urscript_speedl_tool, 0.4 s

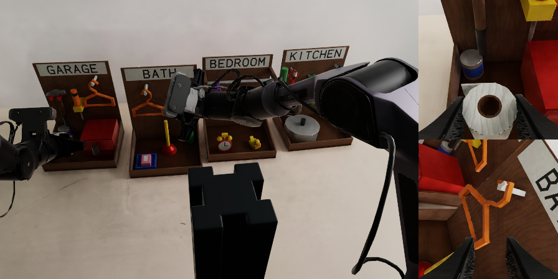R -92 420 614, -73 38 56, 23 -65 73, 27. L -371 509 585, -7 50 86, 100 0 8, 42. Camera 579, 0 65 76, 100 0 0

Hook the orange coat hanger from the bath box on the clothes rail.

speedl(in_tool([0.010, 0.002, 0.093, -0.03, 0.00, 0.00]), a=5) # right
rq_move(185) # right
speedl(in_tool([0.000, 0.000, 0.000, 0.00, 0.00, 0.00]), a=5) # left
rq_move(178) # left
